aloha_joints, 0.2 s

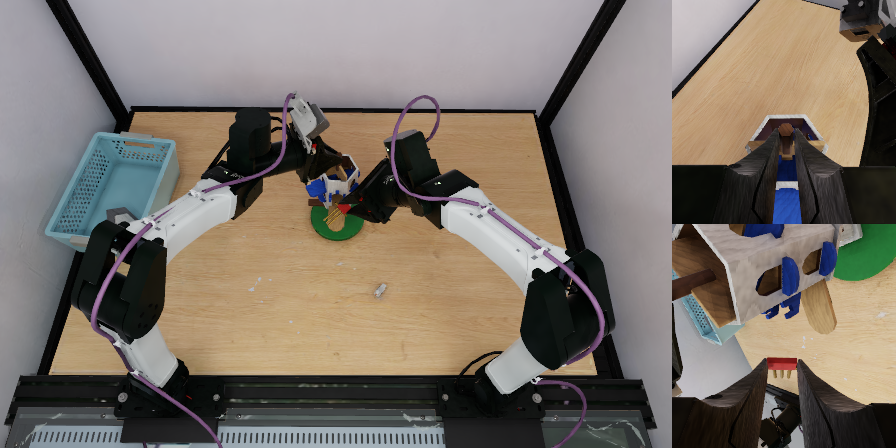R joints 30 92 71 -27 -12 71, 338 -36 192, 48 51 -72, -41 -59 -69, 23. L joints -26 100 71 17 38 8, 413 -7 246, 43 -88 -19, -90 -43 -2, 11. Camera -152 0 963, 50 -1 -87, 0 -100 1
[-0.449, 1.748, 1.233, 0.290, 0.659, 0.144, 0.13, 0.524, 1.608, 1.242, -0.468, -0.206, 1.240, 0.26]

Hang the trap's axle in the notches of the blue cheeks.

[-0.453, 1.760, 1.215, 0.319, 0.651, 0.144, 0.00, 0.524, 1.608, 1.242, -0.468, -0.206, 1.240, 0.00]
